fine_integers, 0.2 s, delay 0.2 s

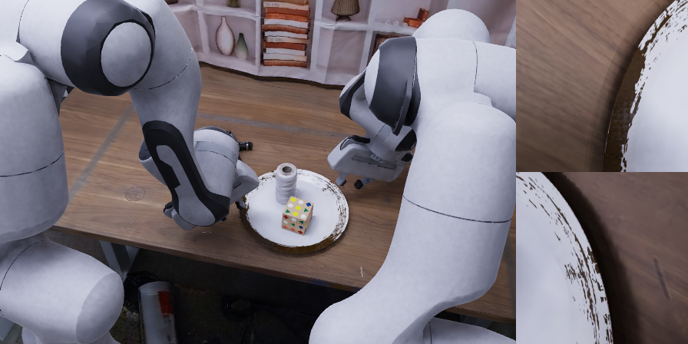R 541 -161 57, -25 43 -87, 44 -75 -50, 46. L 392 96 59, 25 -43 -87, 43 -75 50, 38. Camera -262 -118 897, 68 16 -72, 22 -97 0
54059,-16074,5714,-25425,-6850,1852,4577,39166,9616,5936,25392,6834,1818,3843

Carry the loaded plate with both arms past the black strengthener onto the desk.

53896,-15467,3830,-25373,-6856,1861,2395,39756,8459,3732,25444,6827,1810,2220
